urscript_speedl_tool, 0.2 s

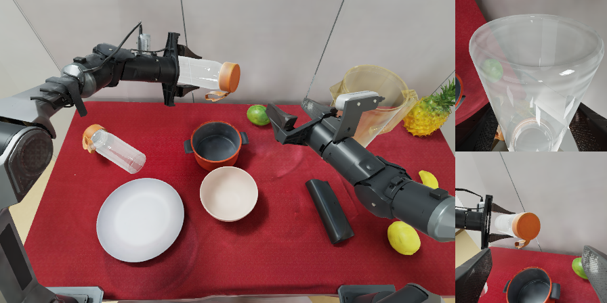R 134 401 354, -50 14 85, 84 31 44, 90. L -72 469 525, 67 52 53, 12 -78 62, 65. Camera 702, 2 85 53, 100 -2 0

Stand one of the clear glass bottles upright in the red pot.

speedl(in_tool([0.008, -0.030, 0.139, 0.29, 0.22, 0.10]), a=5) # right
rq_move(25) # right
speedl(in_tool([-0.001, 0.008, -0.006, -0.07, -0.30, -0.36]), a=5) # left
rq_move(123) # left
